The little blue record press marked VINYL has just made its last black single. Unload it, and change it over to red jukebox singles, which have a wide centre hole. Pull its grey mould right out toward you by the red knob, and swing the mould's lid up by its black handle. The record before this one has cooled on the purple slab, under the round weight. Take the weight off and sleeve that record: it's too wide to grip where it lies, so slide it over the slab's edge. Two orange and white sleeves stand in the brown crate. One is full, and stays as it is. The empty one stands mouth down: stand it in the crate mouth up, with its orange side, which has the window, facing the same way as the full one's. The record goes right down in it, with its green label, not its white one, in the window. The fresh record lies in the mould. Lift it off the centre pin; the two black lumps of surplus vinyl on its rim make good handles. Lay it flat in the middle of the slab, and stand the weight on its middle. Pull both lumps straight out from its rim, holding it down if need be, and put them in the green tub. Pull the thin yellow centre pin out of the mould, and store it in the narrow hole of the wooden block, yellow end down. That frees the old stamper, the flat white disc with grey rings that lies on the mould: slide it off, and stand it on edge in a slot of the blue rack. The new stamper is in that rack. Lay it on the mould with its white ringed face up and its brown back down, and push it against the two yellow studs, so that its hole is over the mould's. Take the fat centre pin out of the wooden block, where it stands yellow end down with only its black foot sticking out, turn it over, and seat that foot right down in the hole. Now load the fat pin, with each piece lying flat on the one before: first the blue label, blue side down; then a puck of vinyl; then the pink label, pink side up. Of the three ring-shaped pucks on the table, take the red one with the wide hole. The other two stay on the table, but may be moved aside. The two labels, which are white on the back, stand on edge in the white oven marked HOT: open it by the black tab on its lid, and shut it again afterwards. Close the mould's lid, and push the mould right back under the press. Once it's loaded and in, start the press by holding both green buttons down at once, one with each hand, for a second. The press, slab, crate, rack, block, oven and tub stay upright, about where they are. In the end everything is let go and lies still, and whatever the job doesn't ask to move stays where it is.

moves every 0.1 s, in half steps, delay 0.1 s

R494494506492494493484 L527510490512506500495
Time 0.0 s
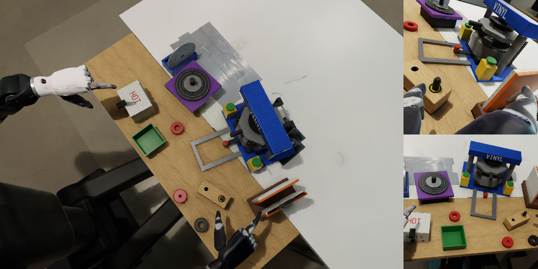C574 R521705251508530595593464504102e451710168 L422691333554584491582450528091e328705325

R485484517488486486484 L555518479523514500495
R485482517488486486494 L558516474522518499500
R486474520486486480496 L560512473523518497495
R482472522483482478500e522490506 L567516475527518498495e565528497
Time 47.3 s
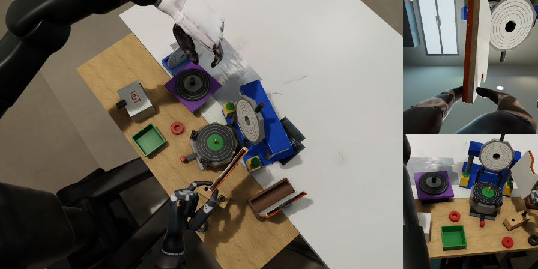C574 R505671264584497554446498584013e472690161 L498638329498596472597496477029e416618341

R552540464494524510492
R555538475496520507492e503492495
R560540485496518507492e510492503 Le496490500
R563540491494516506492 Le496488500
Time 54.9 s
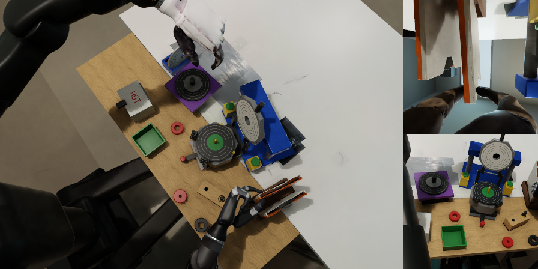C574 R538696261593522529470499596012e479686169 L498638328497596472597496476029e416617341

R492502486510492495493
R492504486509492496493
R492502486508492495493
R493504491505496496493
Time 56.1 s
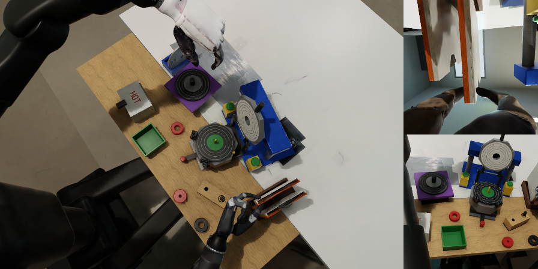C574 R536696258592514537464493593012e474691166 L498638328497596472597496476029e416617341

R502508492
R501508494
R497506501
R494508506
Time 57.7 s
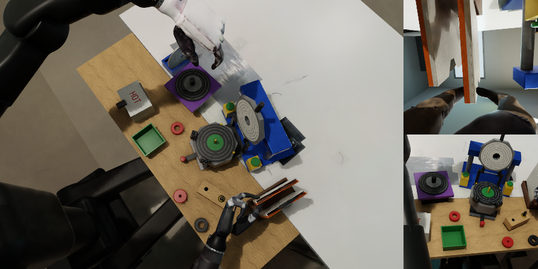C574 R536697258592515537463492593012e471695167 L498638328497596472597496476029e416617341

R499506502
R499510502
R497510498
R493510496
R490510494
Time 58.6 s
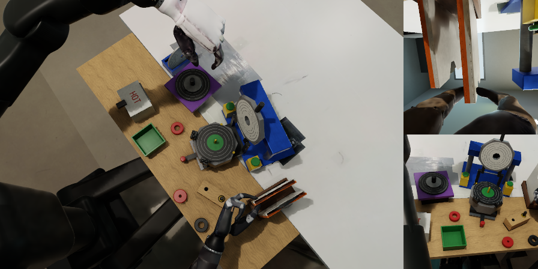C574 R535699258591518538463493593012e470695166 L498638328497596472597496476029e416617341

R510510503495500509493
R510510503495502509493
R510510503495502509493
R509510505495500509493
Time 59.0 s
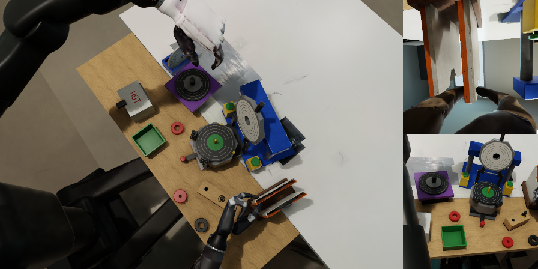C574 R536701259590524536464493593012e471694167 L498638328497596472597496476030e416617341

R510508506495500509493
R507504504
R504502500
hold
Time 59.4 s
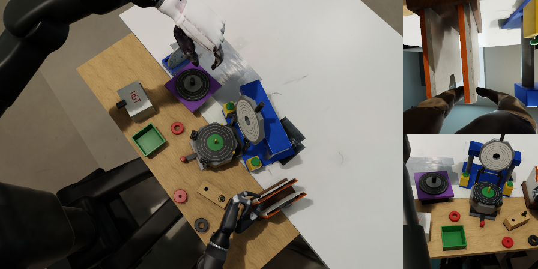C574 R538702259589528536465493593012e473694168 L498638328497596472597496476030e416617341

hold
R500502500498500499517
R500502500498500499517
R501500498500500500512
hold
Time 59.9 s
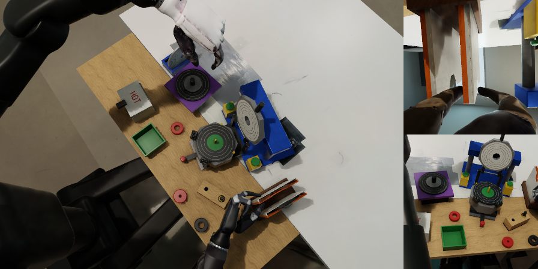C574 R538702259589528536465494593017e472693168 L498638328497596472597496476030e416617341

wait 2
R485496493
R473492486
R468494483 L496528511497498501500
R472496481 L492554525495496501500
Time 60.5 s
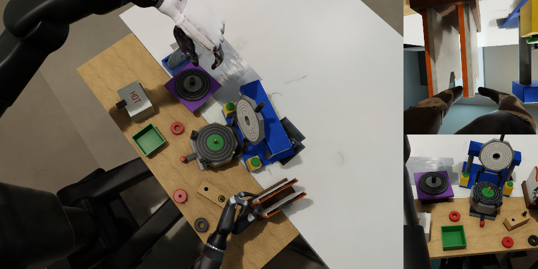C574 R534701258589528536464494593017e471693166 L499638328498596472597495476030e415619342

R476498481 L488570532491494504500
R487500487 L486578536490492505500
R495502492 L487578534491490504500
R500502496 L488574532491490504500
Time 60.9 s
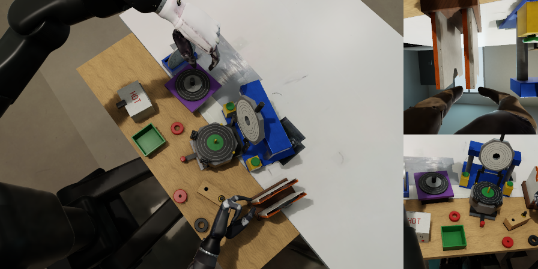C574 R531700256589528536464494593017e470693163 L497651334499594466598494481030e412626347

L488576532492490505505
L488576532492490505505
Re507492497 L486574531492490505500
Re507490497 L486576531492488502505e479560520
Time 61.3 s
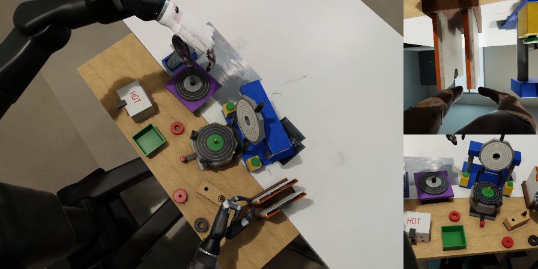C574 R531701255589529535465494593018e470693163 L495663340499592461599495487031e408634351

L488578532492486502500e477564519
R502496501 L487574530489486503500
L487574530491486504500
L486574531493484503500
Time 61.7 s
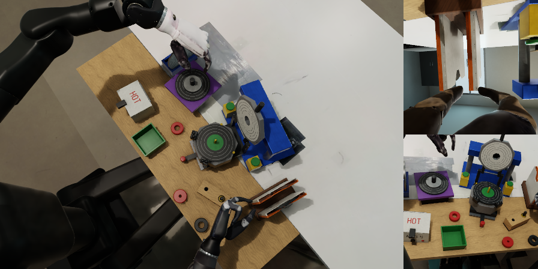C574 R531701255589529535465494593018e470692162 L493675346502590457600496496033e405643354

L485574528493484503500
L485576528493484503500
L487574530495482504500
L486568527495484504500
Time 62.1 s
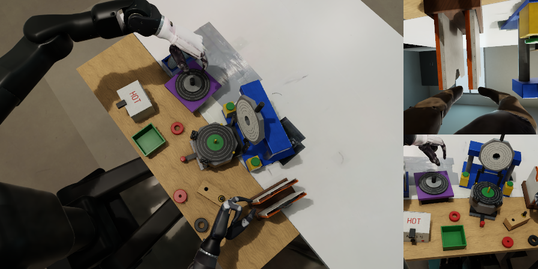C574 R531700255589529535465494593018e471692162 L491689352507588453600497509033e401651356

L490546517496490502500e488536500
L492540514496490502500e491534499
L496536511496490502500
L494536510498492503500
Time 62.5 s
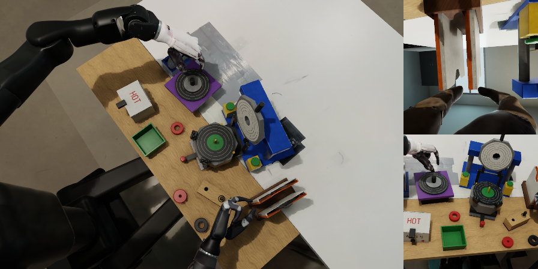C574 R531700255589529535465494593018e471692162 L489697356509587452599498516033e399656356

L495530509499492502500
L496526507497494501500
L497522505497494501500
L500518504
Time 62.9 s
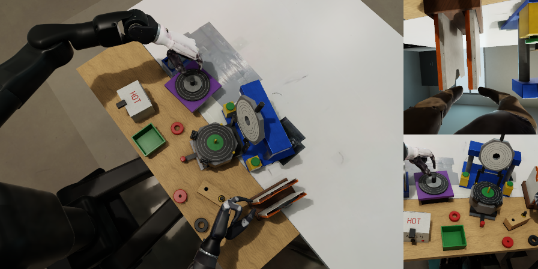C574 R531700255589529535465494593018e471692162 L488701358511587452598499521033e398659356

L499518502499496502500
L499518502
L499516502499496502500
L502510501
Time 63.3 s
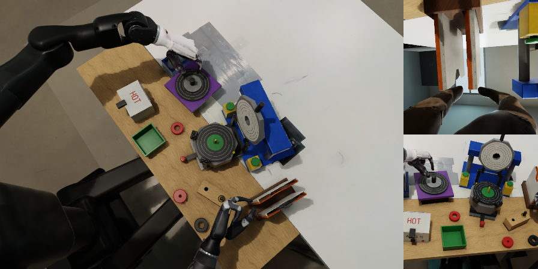C574 R531700255589529535465494593018e471692162 L488704359511587452597500523033e397660356

L502506497
L503504495
L502504497
L502504497
L502502497
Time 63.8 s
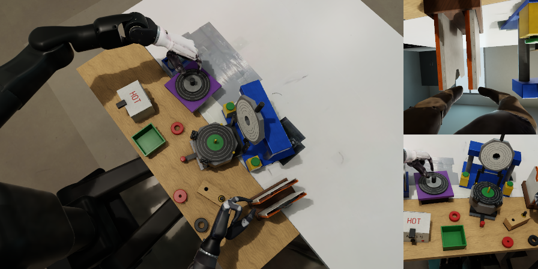C574 R531700255589529535465494593018e471692162 L488704359511587452597500524033e397660356

hold
hold
hold
L501510494
L504522486
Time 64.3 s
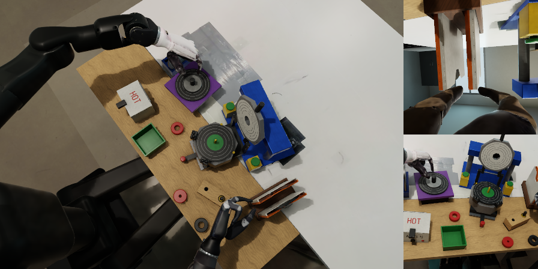C574 R531700255589529535465494593018e471692162 L488705359512587452597500524034e398661356

L502530480
L503532476
L500524484
L500516488
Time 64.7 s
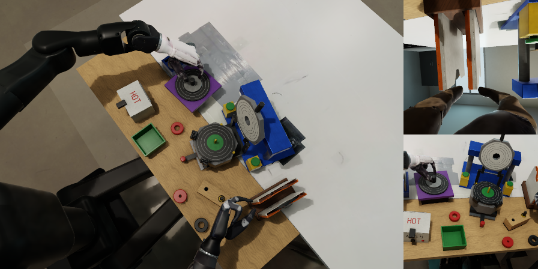C574 R531700255589529535465494593018e471692162 L489710356512587452597500524034e398664355

L499508495
L499502497
L499502497500500500464
L498500499500500500464
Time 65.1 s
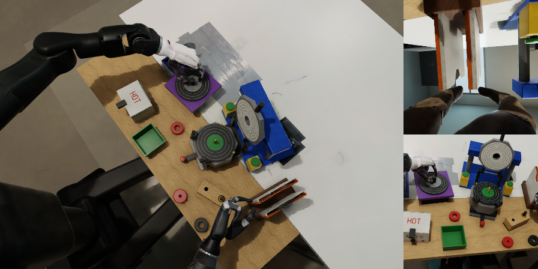C574 R531700255589529535465494593018e471692162 L489710356512587452597500524018e398664355

L498500499500502500488
L498500499500502500488
L500500500500500500488
L500484500
L500468500
L501456498
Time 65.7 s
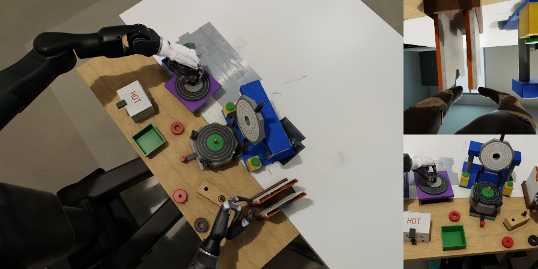C574 R531700255589529535465494593018e471692162 L489710354511587452597501524018e398664355

L502446504
L504458505
L503474502
L502488501
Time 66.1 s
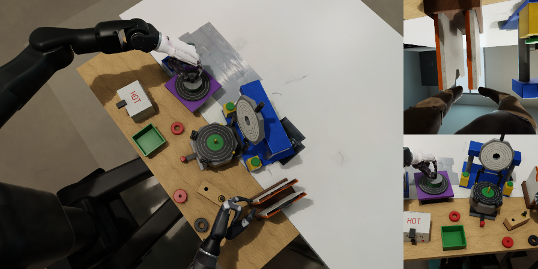C574 R531700255589529535465494593018e471692162 L489705355511587452597501523018e397661356

L502490501
L502490501
L502490501
L502492501
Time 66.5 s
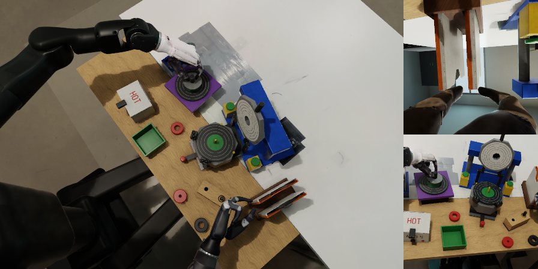C574 R531700255589529535465494593018e471692162 L489704355511587452597501524018e397661356

L502494501
hold
hold
hold
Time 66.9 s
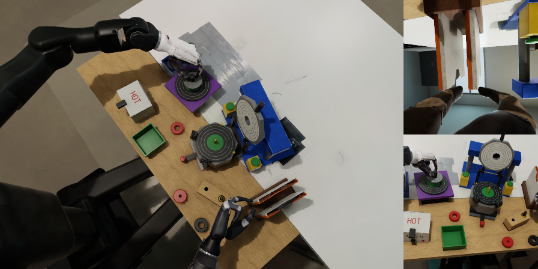C574 R531700255589529535465494593018e471692162 L489703355512587452597500524018e396660357

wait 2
L473486507500498500490
L449474511501494498490
L440474518503492499490
L433482525502492501490
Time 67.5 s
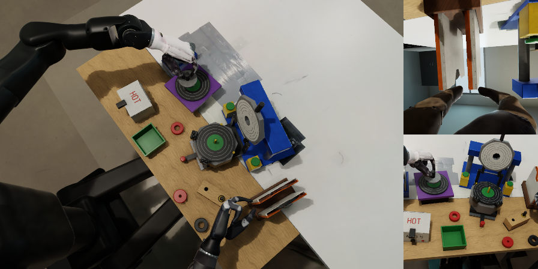C574 R531700255589529535465494593018e471692162 L482699356513587452596500527018e389658360

L431486526
L434490528
L434502533503496499490
L430512531
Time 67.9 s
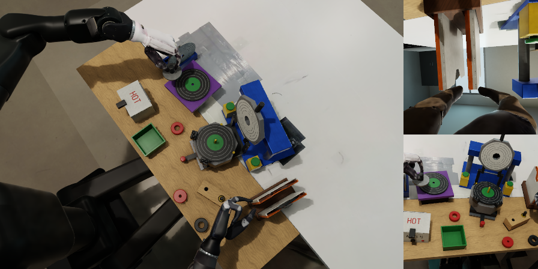C574 R531700255589529535465494593018e471692162 L470696361514587453596500529018e376656363

L429518530
L443542524
L460566516
L466578510500502500490e476548493
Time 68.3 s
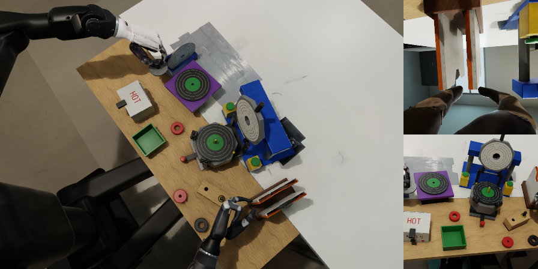C574 R531700255589529535465494593018e471692162 L460702365516587453596499529018e367658364

L470586508e483552490
L475586503499502502490
L478588498
L485580498
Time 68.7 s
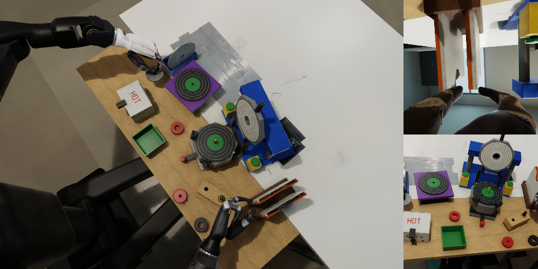C574 R531700255589529535465494593018e471692162 L455714367515587454596499528018e364664363

L490572497
L496548495
L499528495
L500518496
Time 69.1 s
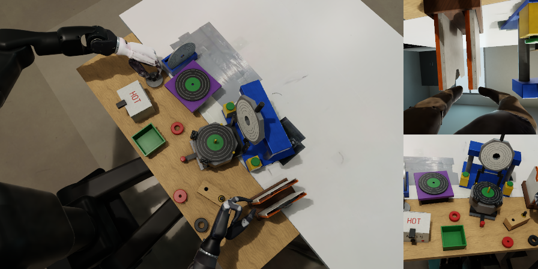C574 R531700255589529535465494593018e471692162 L453725367514587453596500528018e364670361

L501512498
L500510496
L500506496500502500528
L500506496500504500528
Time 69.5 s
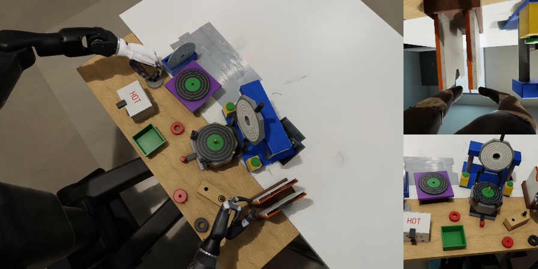C574 R531700255589529535465494593018e471692162 L453726367514587453596500528018e365670361

L500506496500504500518
L499508497500500500505
L499506497
L498504499
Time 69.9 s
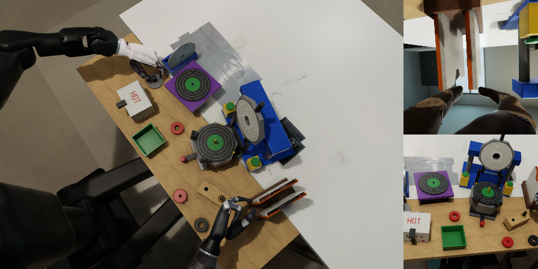C574 R531700255589529535465494593018e471692162 L454726367514587453596499527034e365670361

L498504499
L496490507
L495474516
L494464522
L495456525
L496468519
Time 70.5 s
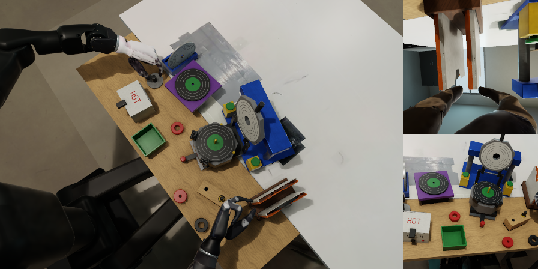C574 R531700255589529535465494593018e471692162 L453722369514587453596499527034e365669362

L498484511
L498494503e498506499
L499496502
hold
